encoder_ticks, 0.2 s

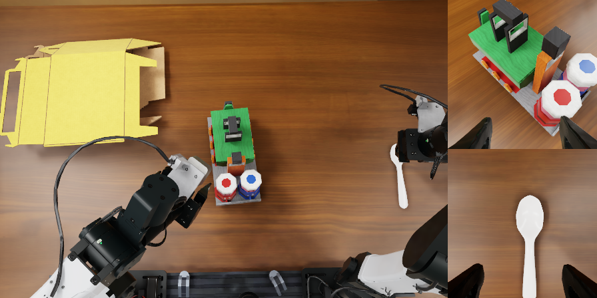R joints -31 95 67 -54 -2 -29, 283 -404 100, 14 -4 -99, -4 -100 3, 58. L joints -41 45 33 -28 -4 -2, 205 76 177, 60 -48 -64, -63 -78 -2, 51. Camera 28 21 917, 31 0 -95, -1 -100 0
1700,3124,2816,1432,2027,1721,58,1581,2560,2425,1729,2007,2029,51

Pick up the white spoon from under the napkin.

1676,3151,2794,1472,2011,1681,58,1581,2560,2425,1729,2007,2029,51
